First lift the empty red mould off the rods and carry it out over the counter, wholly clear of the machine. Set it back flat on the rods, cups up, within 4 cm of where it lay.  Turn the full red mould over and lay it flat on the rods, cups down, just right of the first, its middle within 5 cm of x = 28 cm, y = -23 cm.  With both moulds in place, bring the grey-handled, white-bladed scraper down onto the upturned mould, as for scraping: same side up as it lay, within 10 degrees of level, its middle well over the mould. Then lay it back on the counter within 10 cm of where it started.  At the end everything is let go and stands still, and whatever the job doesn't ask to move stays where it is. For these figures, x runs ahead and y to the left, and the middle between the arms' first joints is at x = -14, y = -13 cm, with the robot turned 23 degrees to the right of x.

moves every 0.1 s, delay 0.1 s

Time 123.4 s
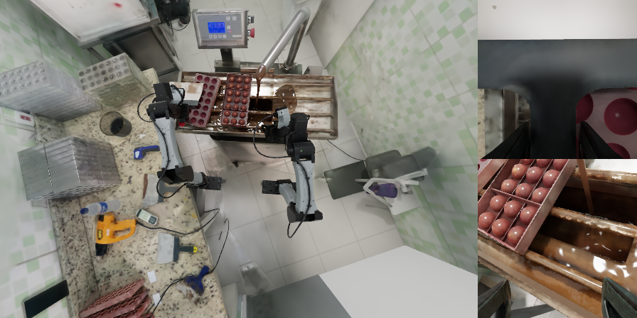C583 R530696313448567553585531543064 L422707335493593537600507499034

L434478511515514501500
L433480512514514502500
L433482510514514502500
L434489509513514502500
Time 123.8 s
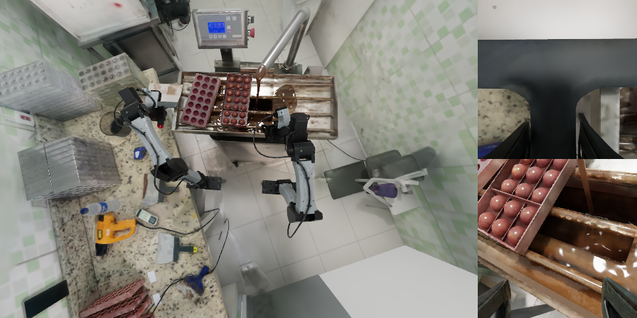C583 R530696313448567553585531543064 L395708334495592539600506499034

L435497508512513502500
L445515508511513502500
L452530509510512502500
L467544510509511501500
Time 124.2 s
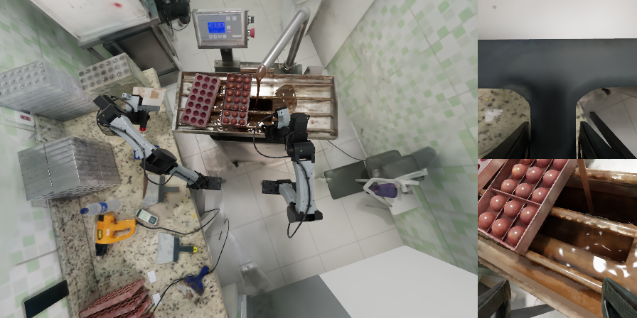C583 R530696313448567553585531543064 L372715331497592539600505496034

L475554514509510502500
L483560517509509502500
L485561519510507503500
L483556521511506505500
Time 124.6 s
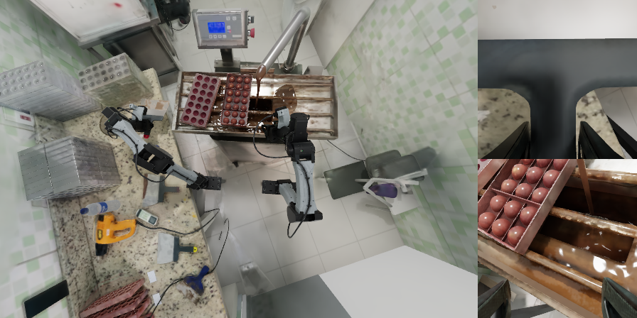C583 R530696313448567553585531543064 L367739328504595532600498492034

L482552520511505505500
L481542521511504506500
L481535520511504506500
L483523519511504506500
